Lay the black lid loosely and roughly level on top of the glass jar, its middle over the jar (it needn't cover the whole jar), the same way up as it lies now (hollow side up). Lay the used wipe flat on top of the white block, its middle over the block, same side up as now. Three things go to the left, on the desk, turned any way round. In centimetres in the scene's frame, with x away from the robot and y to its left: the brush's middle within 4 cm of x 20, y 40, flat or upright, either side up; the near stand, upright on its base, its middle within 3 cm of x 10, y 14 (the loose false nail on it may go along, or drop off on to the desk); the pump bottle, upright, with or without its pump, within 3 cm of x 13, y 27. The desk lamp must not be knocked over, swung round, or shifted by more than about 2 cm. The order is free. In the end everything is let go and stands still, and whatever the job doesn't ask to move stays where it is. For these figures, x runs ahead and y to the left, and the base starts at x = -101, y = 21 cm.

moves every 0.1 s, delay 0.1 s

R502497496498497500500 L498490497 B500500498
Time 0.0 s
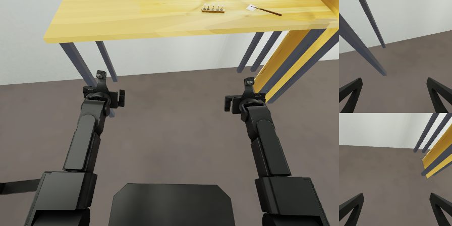C559 R574629343511555583598482498099e579604226 L436625346490552585599517501099e429604229

R505495491496494500500 L496478497500500498500
R511487489497492499495 L494464495501500497500
R515486486496491498495 L490459493502500498500
R513489484496492498500 L488459492503500498500
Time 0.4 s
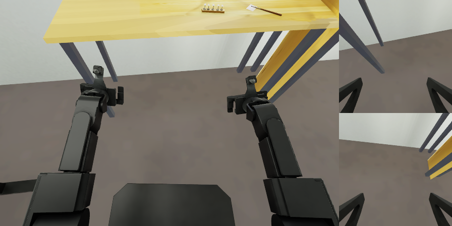C559 R573626341502560580598483511096e585603225 L436618345493555583599513500099e428604228

R515487486496492498495 L489461491502499498500
R513487485495491498496 L491462490501500498500
R516485486496492497500 L491459491501500498500
R515486485496492497500 L488456492502500499500
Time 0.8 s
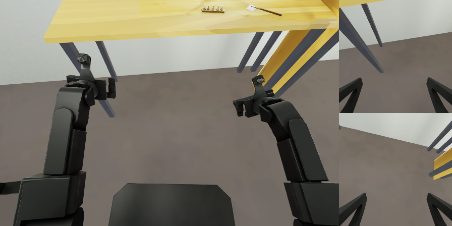C559 R576622335491566574595483526090e595598223 L434605341496557582600508499099e425603228

R514487485496491497500 L490454493503500498500
R514487486496491497500 L490453494503500498500
R515487486496491496492 L491449496503500498500
R513486486495490497492 L490449496503500498500
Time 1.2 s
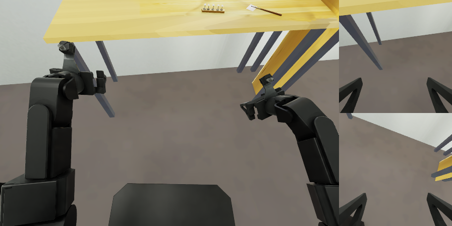C559 R579618329483572567589483541089e605593222 L431593336499560580600504498099e422602229

R513487487495491497495 L491451497504500498500
R515483489495490495500 L490457497504499499500
R512479487494487496500 L492460497504499498500
R513475490495485495492 L494472499503500499500
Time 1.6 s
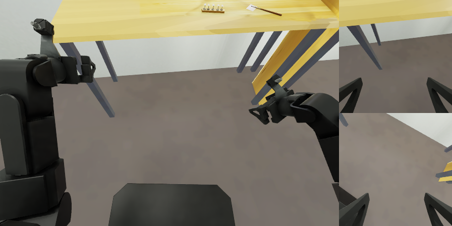C559 R582614322474579556580485558083e614585222 L429579333501560580600500498099e418600233

R511475492495485494492 L496483502504500501500e482490504
R508478492493485494491 L497492502e481491501
R507478492492485494500 L500496500
R508477495492486494494 L502496501
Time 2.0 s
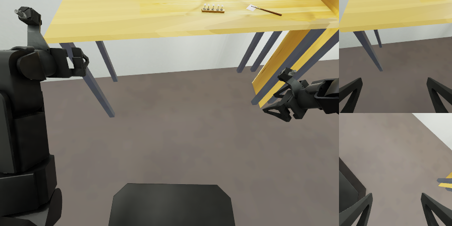C559 R585604318468585541563487576071e625573227 L427574333500558581600500499099e414597235

R508477496493486494500 L502496501
R507477498493485493493e523452526 L502498500e488493500
R506479499492486494495e520450526 Le485492499
R509487499494492494500 L498498500
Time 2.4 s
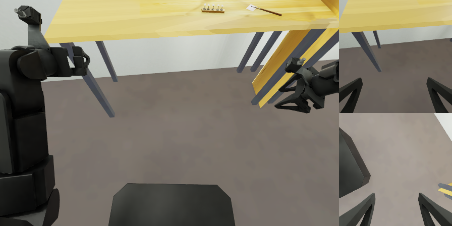C559 R585594316466591524543492590063e632559236 L428573333501558582600499499099e412596235

R505492501496495496500
R501494496494493497500e506475514
R502489501496494496500e507469515 Le489493499
R508487502498495495500 Le486492499
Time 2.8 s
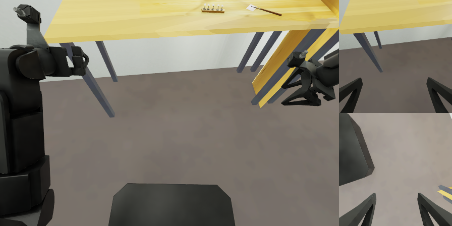C559 R586589315469594514532496595062e636549242 L428573333501557582600500499099e410595235

R504495499497496498500
R501498499497497499494
R501496500497497498494e503478509
R500492502498497498500e503474510
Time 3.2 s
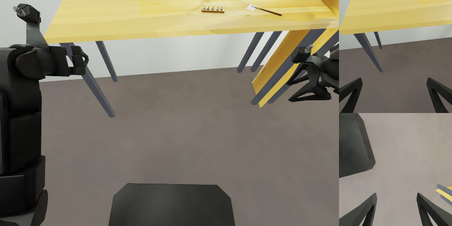C559 R586586315471595509525498597058e637542246 L427572333501557582600501499099e407593235

R507492499498497496500 Le487492499
R505498499 Le487492499
R502502499 L498501499
R502502499e501495501
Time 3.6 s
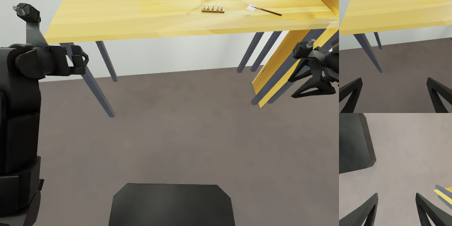C559 R587583316473596507521499598056e637536248 L427572334501557582600501498099e404592235

R501502499
R504501500
R503501500
R503501500
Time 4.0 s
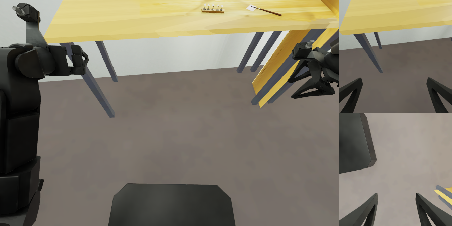C559 R587583315473596506521499598056e637535249 L427572334501557582600501499099e404592235

R502501500
hold
hold
hold
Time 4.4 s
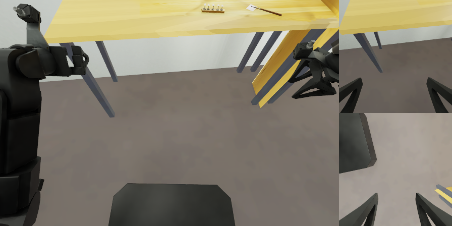C559 R587583315473596506522500598056e638535249 L427573333501557582600500499099e404592235

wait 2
B505501501
B510502502
B514502502
B518503502
B520504501
B520504501
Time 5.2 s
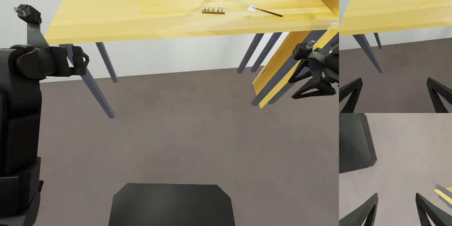C559 R590586321473596506522500598056e640538255 L430575340501557582600500498099e407594242

B520504502
B520504502
B520504503
B520504503
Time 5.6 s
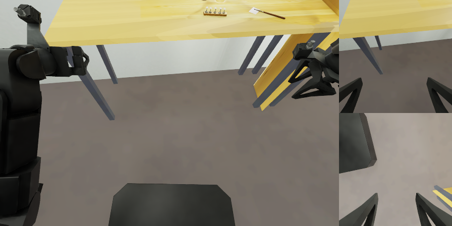C560 R590585322473596506521500598056e640537255 L430574339501557582600500499099e407593240

B520504502
B520504502
B520504502
B520504502
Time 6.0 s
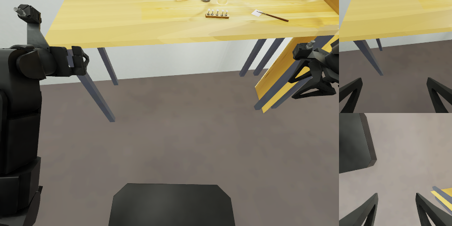C559 R591585322473596507523500597056e641536254 L432574341502557582600500498099e407593243

B520504502
B520504503
B520504503
B520504502
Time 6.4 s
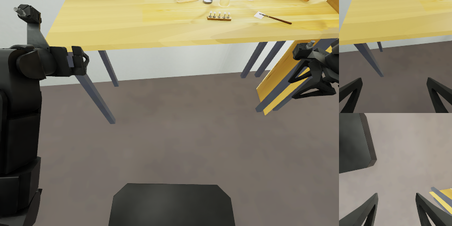C559 R592586321473596506521500598056e642538255 L432575339501557582600500499099e409594240

B520504502
B521504502
B521504502
B521504502
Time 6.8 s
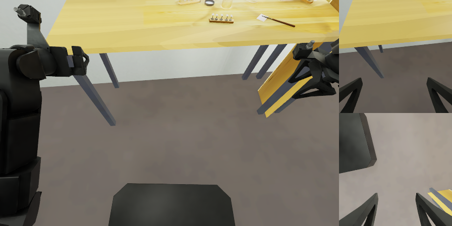C560 R590584319473596507523500597056e640536252 L430573339502557582600500497099e406592241

B520504503
B520504502
B520504502
B520504502
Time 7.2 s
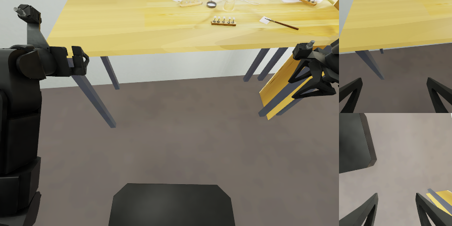C559 R592582318473596507523500597056e641534251 L432572339502557582600500497099e407590241

B520504503
B520504503
B520505503
B520505502
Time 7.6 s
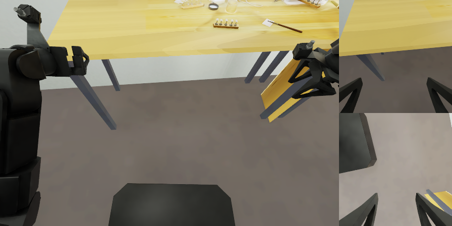C559 R589585321473596506521500598056e640537254 L429575339501557582600500499099e406594240

B520504502
B520504502
B520504502
B520504502
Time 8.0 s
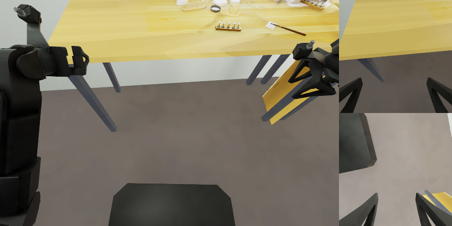C560 R589585319473596507523500597056e638537252 L429575339502557582600500497099e405593241

B520504502
B520504502
B520504502
B520504502
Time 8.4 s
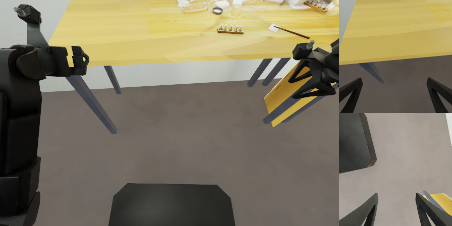C561 R590586318473596507524500597056e639538250 L431575340503557582600500496099e405594242

B520504502
B520504502
B521504503
B521504503
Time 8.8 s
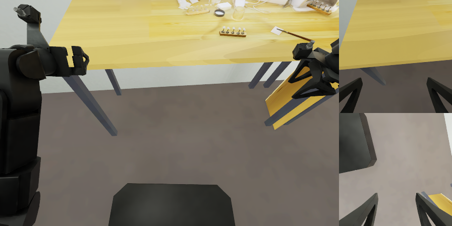C560 R589584318473596507523500597056e639536251 L430574338502557582600500498099e405593240

B521504502
B520504502
B520504502
B520504502
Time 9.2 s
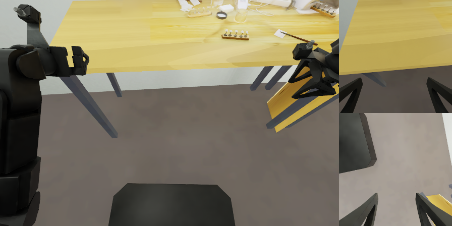C559 R585586318473596507523500597056e634538251 L425575338502557582600500497099e400594240

B520504502
B520504503
B520504503
B520504502
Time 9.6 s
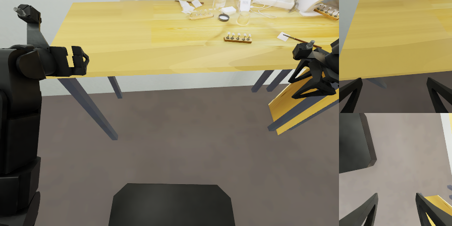C560 R590587322473596507522500598056e640539255 L430576341502557582600500498099e406595243

B520504502
B520504502
B520504502
B520504502
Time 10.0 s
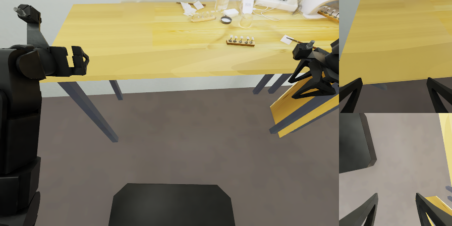C559 R589584322473596506522500598056e639536255 L429574341501557582600500498099e406592242

B520504502
B520504502
B520504503
B520504503
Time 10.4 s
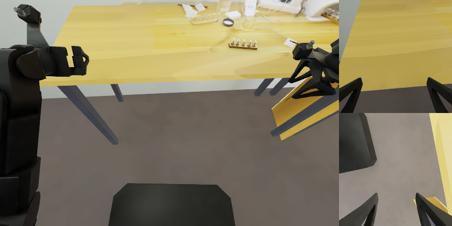C559 R589583321473596507523500597056e639535254 L430573341502557582600500498099e405592243

B521504502
B521504502
B521504502
B520504502
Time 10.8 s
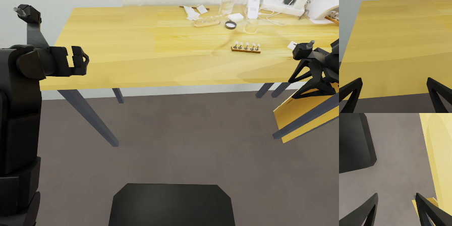C559 R588585320473596506522500598056e638537253 L429574339501557582600500498099e405593241

B520504502
B520504503
B520504503
B520504502
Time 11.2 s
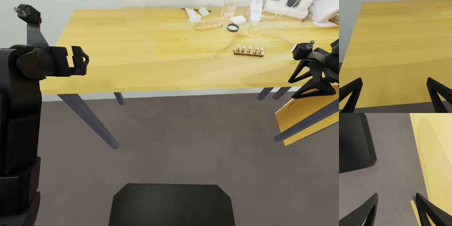C559 R588585322473596506522500598056e638537255 L428574340501557582600500498099e405593242

B520504502
B520504502
B520504502
B520504503
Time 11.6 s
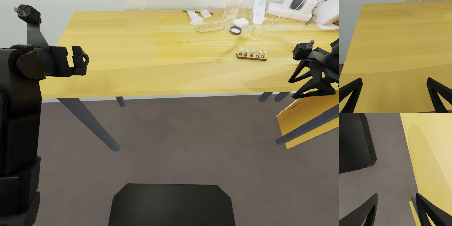C559 R590586321473596506522500598056e640537255 L430575340501557582600500499099e406594241

B520504503
B520504502
B520504502
B520504502
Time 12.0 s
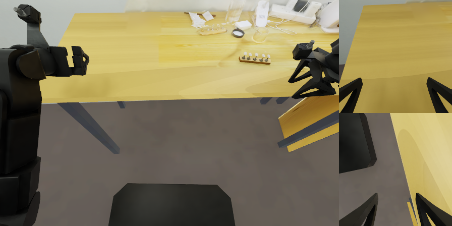C560 R591586320473596507523500597056e641537252 L432575340502557582600500497099e407594241

B521504502
B521504502
B521504502
B520504502
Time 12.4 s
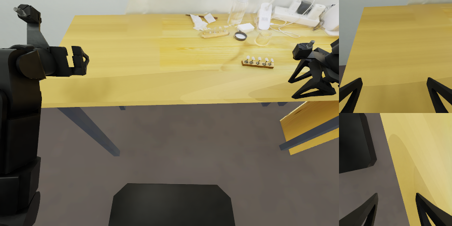C560 R588586322473596506521500598056e638537256 L427575338500557582600500500099e405594240

B520504502
B520504502
B520504503
B520504503
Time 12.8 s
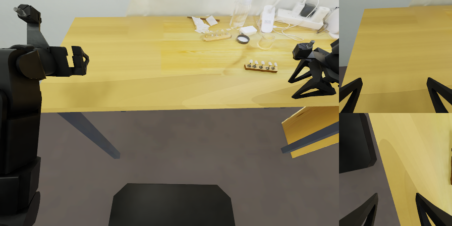C560 R588587321473596506521500598056e639539255 L429576339501557582600500499099e405595241

B520504503
B520504502
B520504502
B520504502
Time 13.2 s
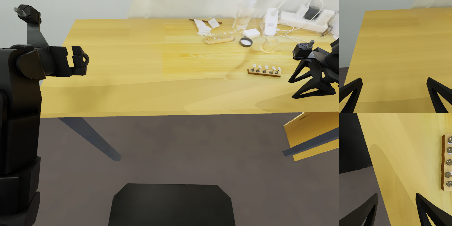C560 R588586318473596506521500598056e639537252 L428575336501557582600500499099e405594238

B520504502
B520504502
B520504502
B521504502
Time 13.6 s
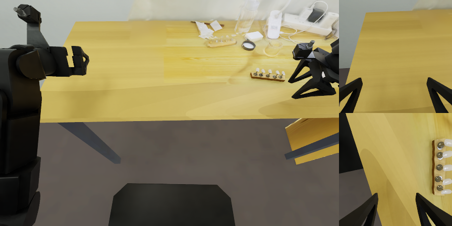C560 R590583321473596506521500598056e640535254 L430573339501557582600500499099e407592240

B521504502
B521504503
B520504503
B520504502
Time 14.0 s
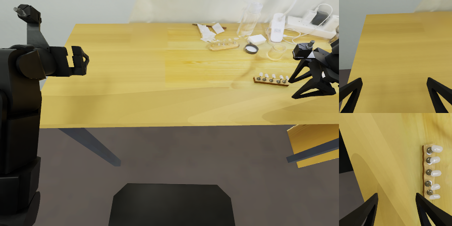C559 R588584324473596506521500598056e638536258 L428574342501557582600500499099e405592244

B520504502
B520504502
B520504502
B520504503
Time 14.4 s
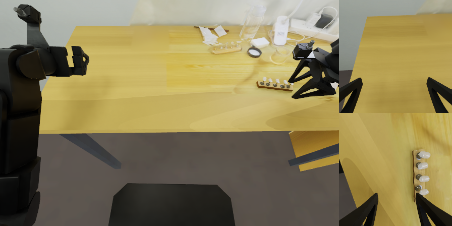C559 R589583322473596506521500598056e639535256 L429573339500557582600500499099e406591241

B520504503
B520504502
B520504502
B516504501
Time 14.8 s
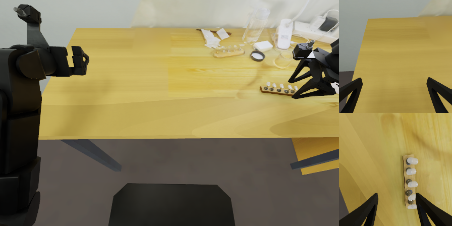C559 R590585321473596506521500598056e641537254 L430575339501557582600500499099e407593240

B511503501
B506502501
hold
hold
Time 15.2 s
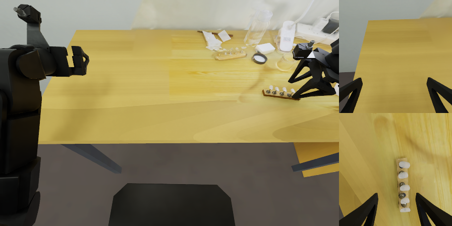C559 R588585321473596506521500598056e638537254 L428574338501557582600500499099e405593240

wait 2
R501508506499497500500
R502516512499495500500
R501514512
R497515506e497495509
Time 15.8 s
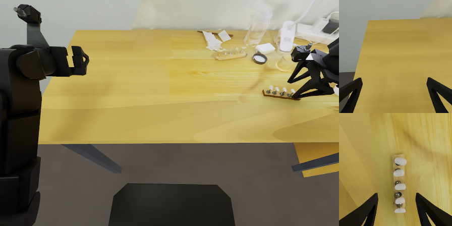C559 R590588323474596505518500598056e637537256 L428574338501557582600500499099e405593240

R499516502e499493505
R503517500
R504512501499500500500
R502511499
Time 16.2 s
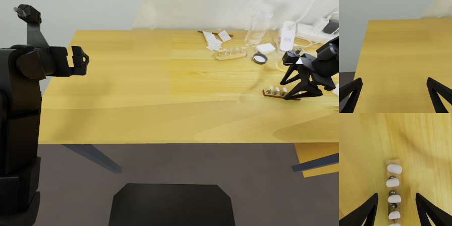C559 R589592325473596505517499599056e636537259 L428574338501557582600500499099e405593240

R500511499
R498511499
R497509501
R497509501e498502502
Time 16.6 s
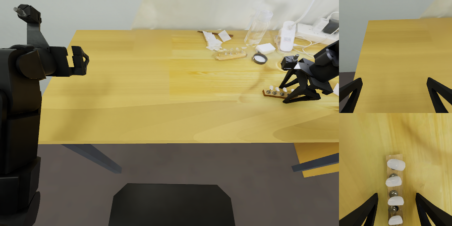C559 R590596324474596505517500599056e636538258 L428574338501557582600500499099e405593240

R497512500e498503502
R498511499
R499512498
R499511498
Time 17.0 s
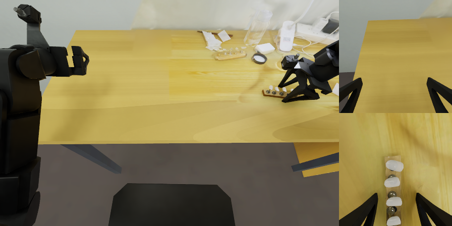C559 R590596325472596506516498599057e636538258 L428574338501557582600500499099e405593240

R499512498
R499512498
R499512498
R499512498
R499512498
R499512498
R499506498498501499495
R499500498498501499495
R499500498498501499490
R499502498499500500490
